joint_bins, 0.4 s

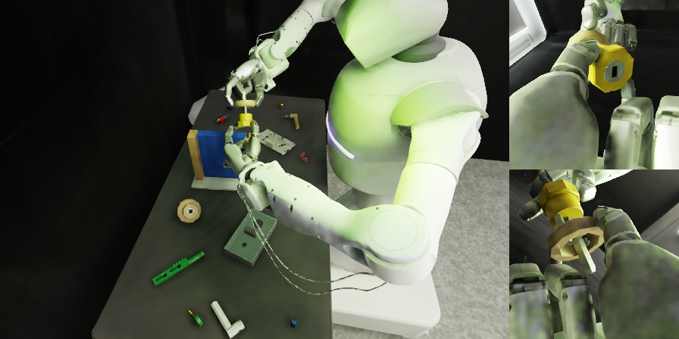R joints 119 -52 -33 113 -33 -15 9, 430 -1 348, -9 87 -48, -99 -10 0, 57, tips -57 -56 202, -56 -127 201, -29 -73 101, -9 -76 96, 11 -84 87. L joints 72 -62 2 103 -11 13 12, 421 51 307, -23 -94 23, 80 -32 -50, 42, tips -48 71 197, -48 124 197, -23 80 98, -2 81 92, 15 86 84. Camera 364 727 826, 4 -70 -72, -100 -5 0

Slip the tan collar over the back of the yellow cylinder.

126 131 128 127 128 125 128 40 128 128 128 128 128 128 128 128 128 128 128 128 128 128 128 128 128 128 128 128 128 128 0 128 128 128 128 128 128 128 128 128 128 128 128 128 128 128
